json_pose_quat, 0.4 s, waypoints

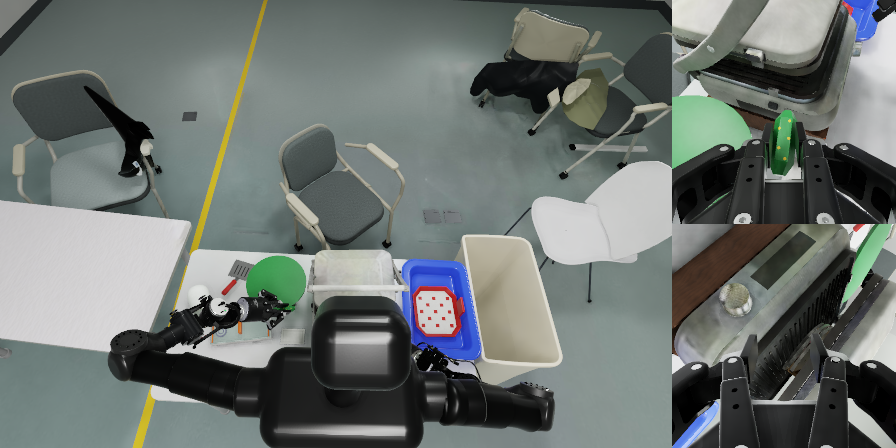R 246 -120 193, 58 60 -55, 6 64 76, 47. L 295 193 236, 31 -68 -67, -91 -42 0, 23. Camera -135 25 1423, 55 2 -84, 7 -100 2
{"right": {"position": [0.246, -0.120, 0.193], "rotation": [0.266, 0.153, 0.866, 0.395], "gripper": 0.047}, "left": {"position": [0.295, 0.193, 0.236], "rotation": [0.219, 0.770, -0.491, 0.345], "gripper": 0.023}}

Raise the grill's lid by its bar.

{"right": {"position": [0.276, -0.138, 0.248], "rotation": [0.289, 0.210, 0.787, 0.503], "gripper": 0.048}, "left": {"position": [0.295, 0.192, 0.235], "gripper": 0.018}}
